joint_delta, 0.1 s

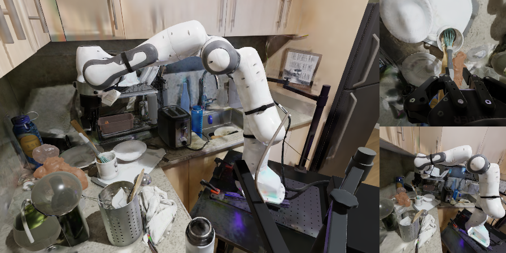R joints 30 23 -7 -89 8 121 -11, 650 299 412, 12 11 -99, -50 87 4, 35. Camera -67 775 818, 40 -79 -46, -89 -45 0

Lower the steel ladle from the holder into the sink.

R501487499495498492501514
